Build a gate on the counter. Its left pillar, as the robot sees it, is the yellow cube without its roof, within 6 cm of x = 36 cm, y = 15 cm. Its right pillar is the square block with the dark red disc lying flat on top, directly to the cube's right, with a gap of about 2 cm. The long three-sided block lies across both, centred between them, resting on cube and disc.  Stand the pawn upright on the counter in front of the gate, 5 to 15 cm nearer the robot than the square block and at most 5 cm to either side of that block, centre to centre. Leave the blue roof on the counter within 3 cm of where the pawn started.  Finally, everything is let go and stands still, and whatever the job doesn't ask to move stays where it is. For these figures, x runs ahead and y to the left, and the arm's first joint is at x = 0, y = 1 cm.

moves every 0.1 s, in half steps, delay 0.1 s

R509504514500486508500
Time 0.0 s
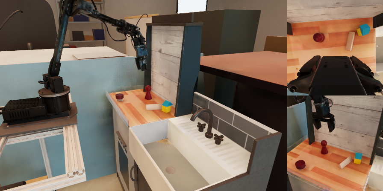C520 R500551466518598497470508595056

R517510531501474516500
R524532543503474516500
R526560545501478516500
R524568539499482516500
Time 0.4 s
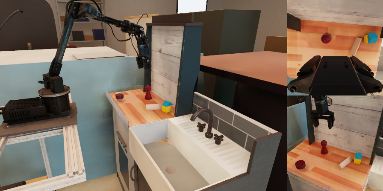C520 R503554474510599500451505587056

R519568529499484514500
R515558521501486512500
R511552514500490510500
R510544510498492508500
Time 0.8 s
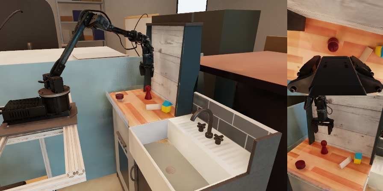C520 R505564479503600501441501580056

R510534508500494506500
R508528508500496506500
R508526504500498506500
R506524502
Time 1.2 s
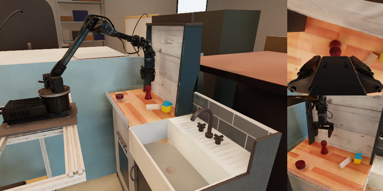C520 R506568481500600500436500577056

R506522498
R506522498
R504526498
R504520498
